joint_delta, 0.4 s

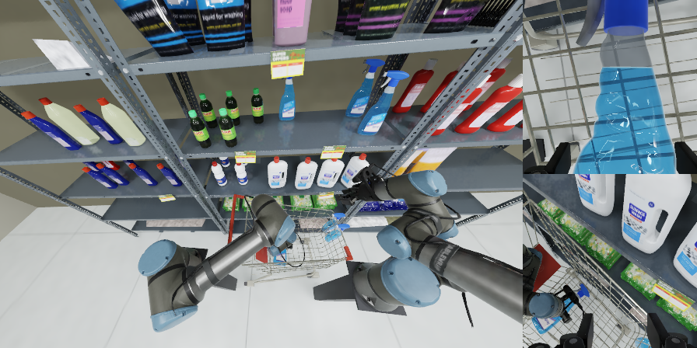R joints -59 -54 -155 -29 99 -13, 324 -313 -134, 40 41 -82, 72 -69 0, 50. L joints -141 -180 -89 -9 98 -47, 245 -49 -784, 5 16 -99, -7 -98 -17, 87. Camera -81 -12 479, 65 11 -75, 9 -99 -7

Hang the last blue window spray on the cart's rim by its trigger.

R500500500500500500501 L500497504500500500460
